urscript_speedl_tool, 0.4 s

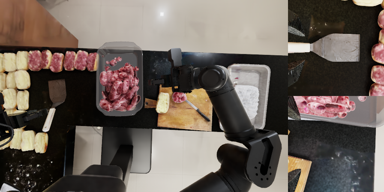R 73 689 120, -32 94 14, 94 30 15, 95. L -544 660 -41, -3 97 24, 99 0 13, 51. Camera 803, 0 100 5, 100 0 0

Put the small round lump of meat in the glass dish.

speedl(in_tool([-0.143, 0.186, -0.019, -0.36, -0.04, -0.43]), a=5) # right
rq_move(0) # right
speedl(in_tool([0.000, 0.000, 0.000, 0.00, 0.00, 0.00]), a=5) # left
rq_move(114) # left
